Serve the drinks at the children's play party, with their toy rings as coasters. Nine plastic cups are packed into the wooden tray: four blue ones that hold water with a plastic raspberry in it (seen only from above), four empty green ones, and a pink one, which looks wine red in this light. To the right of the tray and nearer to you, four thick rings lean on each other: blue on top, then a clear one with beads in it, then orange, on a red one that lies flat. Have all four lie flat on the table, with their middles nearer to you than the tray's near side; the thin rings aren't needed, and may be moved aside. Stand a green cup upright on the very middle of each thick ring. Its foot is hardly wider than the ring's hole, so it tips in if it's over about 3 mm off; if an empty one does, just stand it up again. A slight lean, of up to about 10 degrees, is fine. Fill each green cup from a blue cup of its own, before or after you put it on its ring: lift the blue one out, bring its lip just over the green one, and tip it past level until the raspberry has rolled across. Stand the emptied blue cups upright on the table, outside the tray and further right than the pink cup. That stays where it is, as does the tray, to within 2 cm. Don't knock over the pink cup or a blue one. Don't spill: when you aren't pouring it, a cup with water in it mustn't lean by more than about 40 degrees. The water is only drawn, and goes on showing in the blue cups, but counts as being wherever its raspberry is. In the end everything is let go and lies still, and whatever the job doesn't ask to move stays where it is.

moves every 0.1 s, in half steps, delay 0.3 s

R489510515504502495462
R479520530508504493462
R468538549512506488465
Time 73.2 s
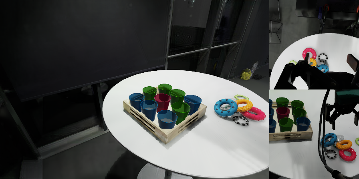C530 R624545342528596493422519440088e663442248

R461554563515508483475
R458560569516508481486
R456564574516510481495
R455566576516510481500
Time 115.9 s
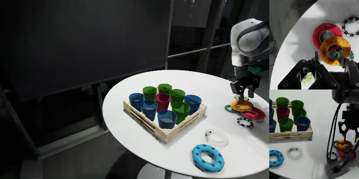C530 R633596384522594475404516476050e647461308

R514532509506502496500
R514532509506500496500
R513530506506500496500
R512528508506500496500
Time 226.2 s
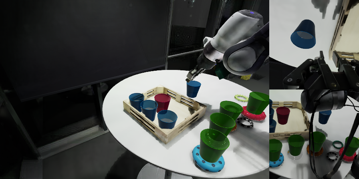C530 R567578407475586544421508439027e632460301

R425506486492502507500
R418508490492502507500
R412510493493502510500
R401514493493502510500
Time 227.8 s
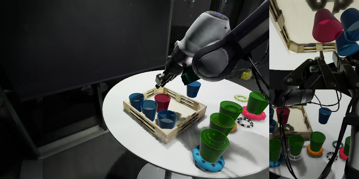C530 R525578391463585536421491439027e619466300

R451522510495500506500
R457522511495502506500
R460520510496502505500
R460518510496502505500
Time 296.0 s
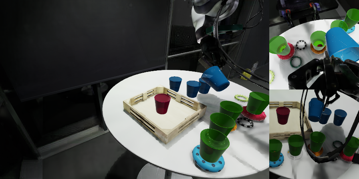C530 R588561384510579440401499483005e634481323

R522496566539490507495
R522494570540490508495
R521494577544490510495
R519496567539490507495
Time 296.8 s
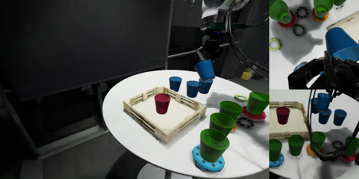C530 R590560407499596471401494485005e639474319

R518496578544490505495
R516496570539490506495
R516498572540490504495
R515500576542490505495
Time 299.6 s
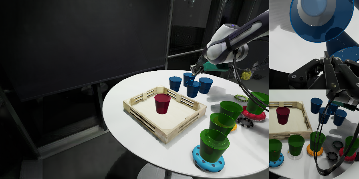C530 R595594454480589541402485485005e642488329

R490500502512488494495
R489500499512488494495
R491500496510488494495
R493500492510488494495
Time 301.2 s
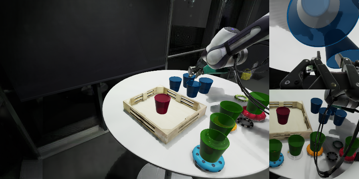C530 R593596454480587544403489479040e641489329

R502496496
hold
hold
hold
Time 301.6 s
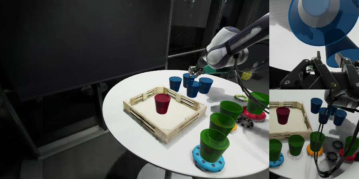C530 R594595454480587544403489479040e641488328

hold
hold
hold
R504480491
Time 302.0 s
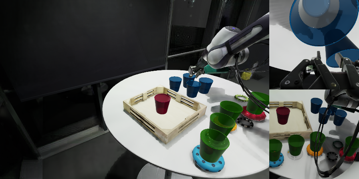C530 R594595453480588544403489479040e641486327

R508460479
R514424456490500497515
R520394434483498494515
R517376408474496490540
R513370389468496489535
R500378369466494488532
R489390360465494490525
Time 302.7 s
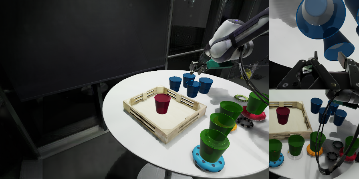C530 R596584449483590540403491478055e642478322

R480406353465494490517
R472418349465496490507
R470434364469498492500
R471446380472498493500
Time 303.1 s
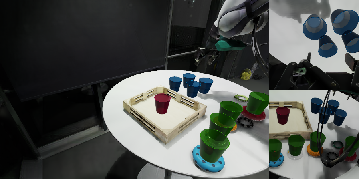C530 R596565431489596525403495476088e644464311

R473454394476498495500
R481470424481500498500
R480470426481500498500
R477468423481500498500
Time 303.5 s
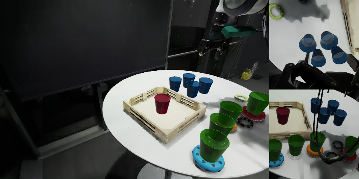C530 R592555413494599511403497474087e644456301

R473462414479500497500
R474466430483500499500
R473462427484500497500
R475462422482500496500
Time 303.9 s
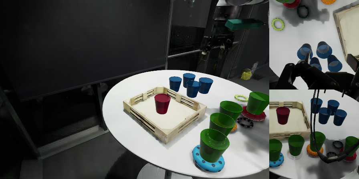C530 R591551402498600502404498473087e644453296

R473460412479500497500
R474466430483500499500
R475464428483500499500
R476464424482500496500
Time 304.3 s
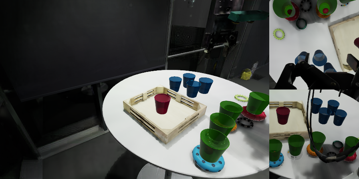C530 R589546391501600494404499472087e644451292

R477464423482500496500
R476466431484500497500
R477468440486500498500
R479472450487502498500
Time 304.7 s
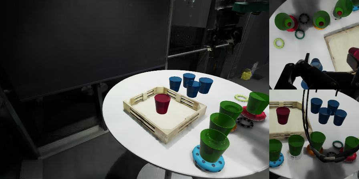C530 R587542381505599486404500471087e644449289

R481476460488502501500
R482480467490502502500
R483482472491502500500
R483484476493502501500
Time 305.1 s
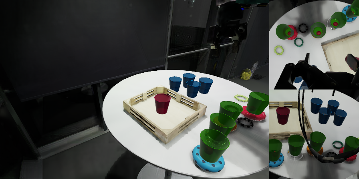C530 R586538373507598481405501470087e644448286

R480484477493502501500
R480484477493502501500
R482482478493502501500
R481484484495502502500
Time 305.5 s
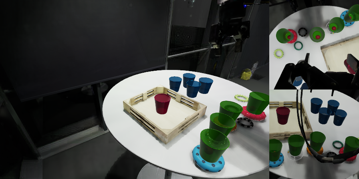C530 R586537369508597478405501470087e644448285

R483486490
R483488494
R483490494
R483490494
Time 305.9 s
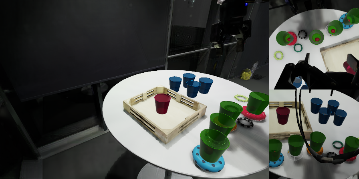C530 R585536367509597477405502470087e644447284

R483490494
R486490498
R490492502
R494496504
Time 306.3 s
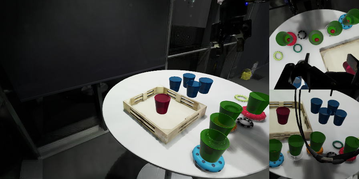C530 R584535367509597476405501470087e644447284

R497500505
R500504504
R498504504
R498506504
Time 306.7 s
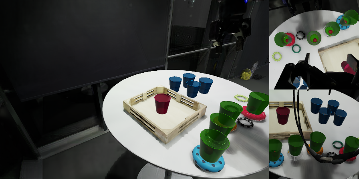C530 R583534366508597476404500471087e644447284

R496504503
R496504503
hold
hold
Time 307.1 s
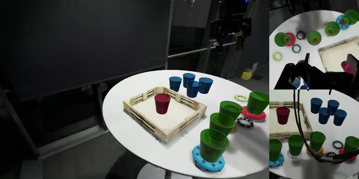C530 R583534366508597475404500471087e644448285

hold
hold
hold
hold
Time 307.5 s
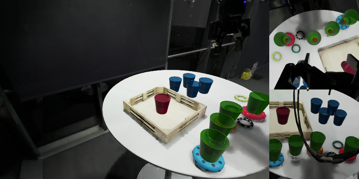C530 R583535367508597475404500471087e644448285

hold
hold
hold
hold
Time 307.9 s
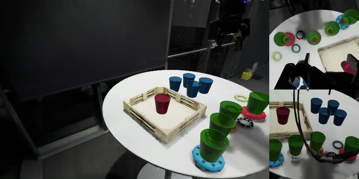C530 R583535367508597475404500471087e644448285

hold
hold
hold
hold
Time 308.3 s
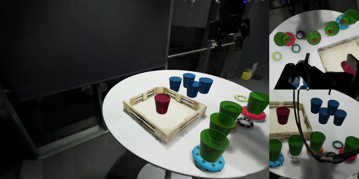C530 R583535367508597475404500471087e644448285

hold
hold
hold
hold
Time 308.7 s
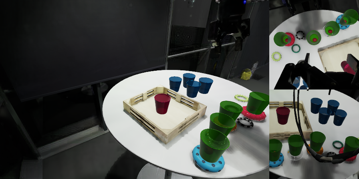C530 R583535367508597475404500471087e644448285

done
